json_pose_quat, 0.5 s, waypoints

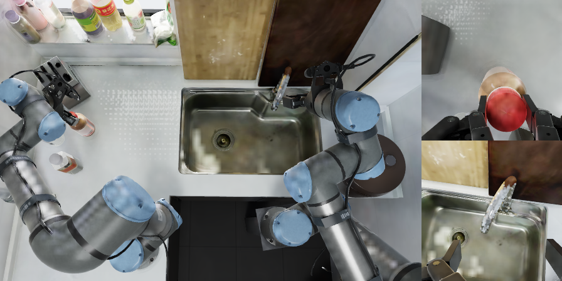R 376 -332 422, 49 0 -87, 1 -100 0, 88. L 506 444 186, 9 -10 -99, -70 -71 1, 41. Camera 66 -12 1256, 25 -4 -97, -15 -99 0
{"right": {"position": [0.376, -0.332, 0.422], "rotation": [0.001, -0.967, -0.006, -0.254], "gripper": 0.088}, "left": {"position": [0.506, 0.444, 0.186], "rotation": [0.028, 0.924, -0.377, 0.060], "gripper": 0.041}}

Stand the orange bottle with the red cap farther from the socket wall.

{"left": {"position": [0.506, 0.445, 0.202], "rotation": [0.024, 0.924, -0.377, 0.062], "gripper": 0.001}}
